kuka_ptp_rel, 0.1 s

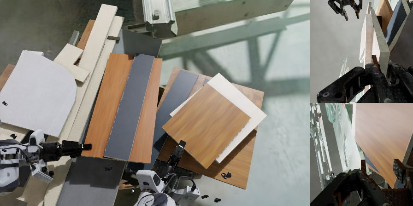R joints 53 0 10 -156 -74 106 63, 347 -122 123, 75 -54 -38, -30 24 -92, 48. L joints 17 35 8 -131 -67 82 68, 400 223 61, 0 -100 -3, -15 3 -99, 14. Camera 194 -11 913, 39 -5 -92, -12 -99 0

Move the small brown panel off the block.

R: PTP_REL {A1 0.92, A2 5.86, A3 0.09, A4 2.23, A5 -0.82, A6 -3.69, A7 3.88}
R: GRIP(47.6)
L: GRIP(0.0)
